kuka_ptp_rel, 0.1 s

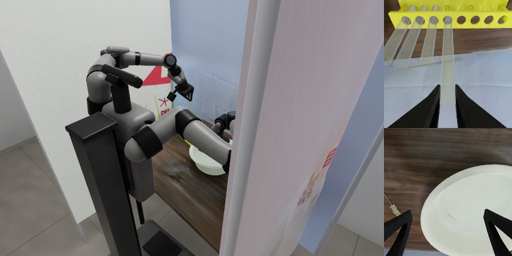R joints -16 82 -15 -142 -21 -47 -85, 307 -193 167, 0 -2 -100, 4 100 -2, 89. L joints -86 45 -75 -88 -60 -52 -30, 505 137 265, 39 -10 -92, 26 97 0, 18. Camera -433 -666 909, 63 53 -56, 64 -77 0

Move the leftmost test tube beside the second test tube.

L: PTP_REL {A1 0.38, A2 -0.06, A3 -0.08, A4 -0.01, A5 -0.20, A6 0.11, A7 0.04}
L: GRIP(13.3)
